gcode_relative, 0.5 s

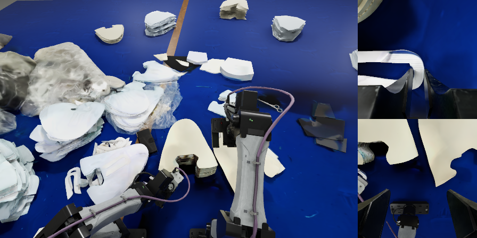R 273 -233 313, 45 -1 -89, 0 -100 0, 87. L 160 24 18, 29 -32 -90, -73 -69 1, 17. Camera -49 -56 873, 62 1 -78, 0 -100 -1

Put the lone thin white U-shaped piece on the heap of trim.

T2 G91 G1 X18.9 Y6.5 Z81.3 A3.5 B-1.9 C8.3 S0.0
